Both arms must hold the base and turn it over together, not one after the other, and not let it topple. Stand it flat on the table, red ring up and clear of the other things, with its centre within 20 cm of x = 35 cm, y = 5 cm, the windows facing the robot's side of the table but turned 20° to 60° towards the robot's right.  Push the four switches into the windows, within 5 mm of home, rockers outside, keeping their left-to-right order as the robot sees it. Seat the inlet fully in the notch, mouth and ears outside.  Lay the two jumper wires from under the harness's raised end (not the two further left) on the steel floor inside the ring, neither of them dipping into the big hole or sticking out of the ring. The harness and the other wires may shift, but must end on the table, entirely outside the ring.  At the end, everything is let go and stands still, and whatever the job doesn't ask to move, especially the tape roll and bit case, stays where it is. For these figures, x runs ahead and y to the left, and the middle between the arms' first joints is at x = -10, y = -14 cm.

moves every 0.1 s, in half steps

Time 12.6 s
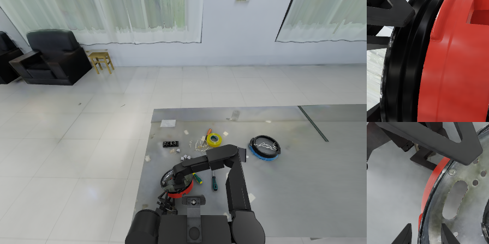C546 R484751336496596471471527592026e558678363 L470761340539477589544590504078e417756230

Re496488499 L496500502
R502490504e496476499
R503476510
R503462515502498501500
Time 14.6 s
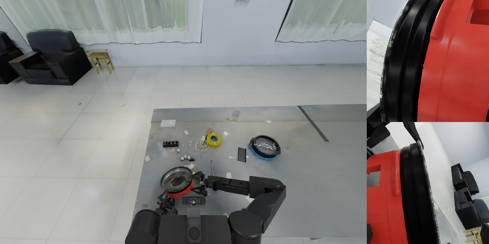C546 R504751349401510505494412546099e618713328 L470761340538477590544590504078e417756230

R530554537529494547500
R521556537531494545500e459600478
R507552536532492546500e438606488
R501550537521498535500 L504500498
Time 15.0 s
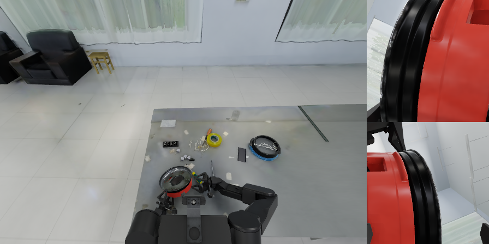C546 R508754351404474493523406526099e613729324 L469761340537477590543590505078e417756230

R498550537514502521500 L509500495
R500542528505504507500 L515502491
R498544522495506496500 L517504488
R498548506491506493500 L514506488
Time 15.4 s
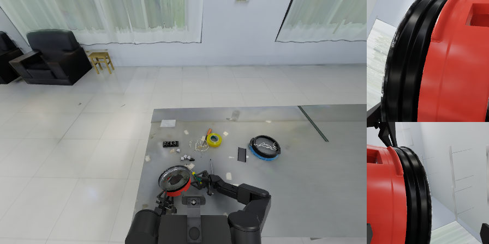C546 R509753355408462489536408517099e608734325 L468760341536476590542590507078e417756231

R498548506491504493500 L514506488
R498548506491504493500 L514506488
R498548506491504493500 L514506488
R496550505491504493500 L513506490
R496550505491504493500 L513506490
R496550505491504493500 L513508490
R496550505489504491500 L513508490
R496550505489506491500 L513508490
R496548505491506493500 L513506490
R498548503491504493500 L513506490
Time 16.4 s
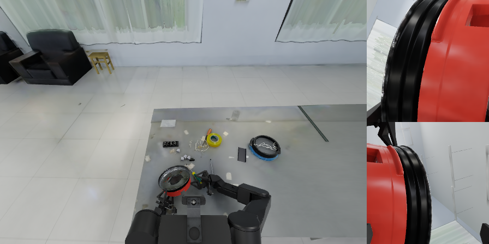C546 R509753356408462489536408517099e608734325 L468759341536476590543590507078e417756231

R500500500500500500500 L513508490
L513508490
R497494495 L513508490
R495494493 L513508490
R495498496 L512508489
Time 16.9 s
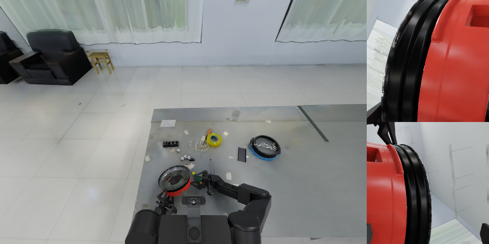C546 R509753356408462490536408517099e608734325 L468759341536476590543590507078e417756231

R497498495 L510508490
R497498495 L510508490
R504492495 L510508490
R512484494 L510508490
R520476491 L507508488
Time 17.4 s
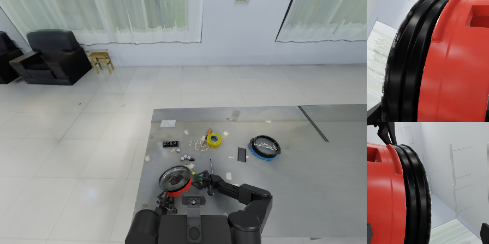C546 R510753355408463490535408517099e609733324 L469759341537475589543590507078e417756231

R522472489500500500500 L500508487496502499490
R508476483499502502500 L488508486494504501490
R496482479499502502500 L478508485496506502490
R485490468497502500500 L470508483498506503490
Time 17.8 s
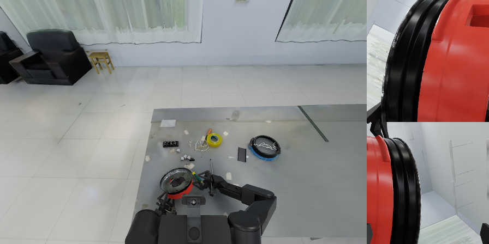C546 R512749354407463493535408518099e613731322 L470759337542476588545589503078e415754230

R482494462494502501500 L467508481496508502490
R481496457493502502500 L463506478495510503490
R479500455494502501500 L465506477496510505490
R482506458493502499500 L466506478496510505490
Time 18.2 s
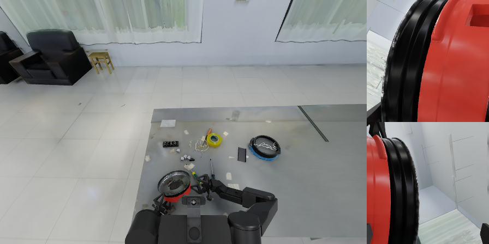C546 R508749347407463499536409520099e613733320 L465759333549477584546589498078e406748229

R484512462493504499500 L468506479496510502490
R485526465493504499500 L469506481498510503490
R484536469494502498500 L472506483496508505490
R486532479 L478506493
